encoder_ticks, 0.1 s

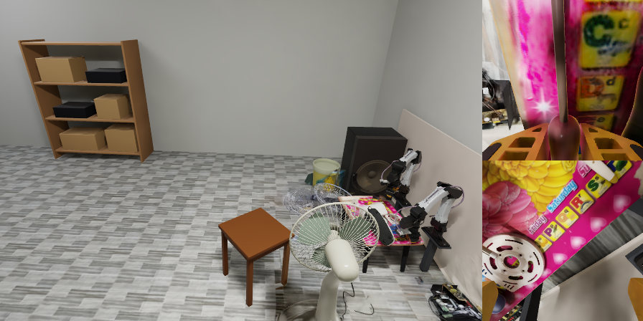R joints 38 79 67 -78 0 82, 175 -102 454, -1 0 -100, -70 -72 1, 93. L joints 13 89 42 -50 4 11, 198 274 317, -9 -8 -99, 3 -100 8, 20. Camera 1353 1783 1640, 0 -90 -43, -100 0 0
2480,2951,2814,1156,2052,2986,93,2191,3056,2529,1480,2093,2176,20

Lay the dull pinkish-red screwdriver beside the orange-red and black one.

2480,2951,2814,1156,2052,2986,94,2193,3070,2529,1484,2095,2172,0
